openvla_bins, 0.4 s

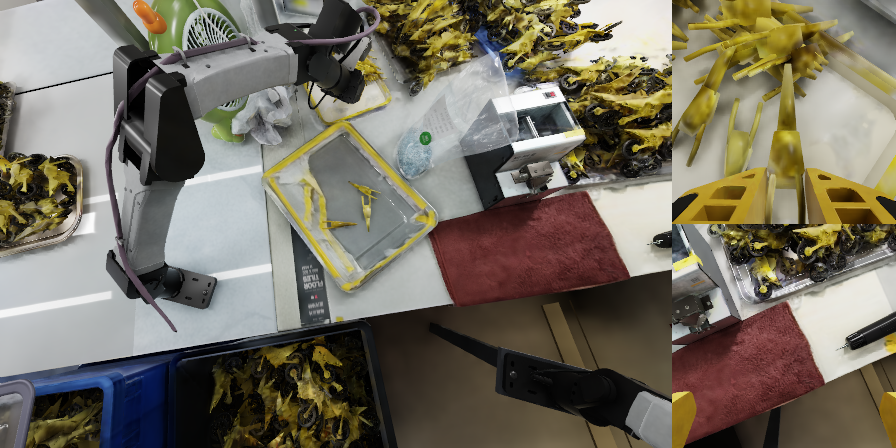R 495 -37 220, 18 -21 96, 97 20 -14, 94. L 38 -335 609, 39 -25 88, 84 49 -23, 18. Camera 540, -7 -26 -96

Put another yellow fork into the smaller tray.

128 128 128 128 128 128 255 128 127 133 128 128 128 0
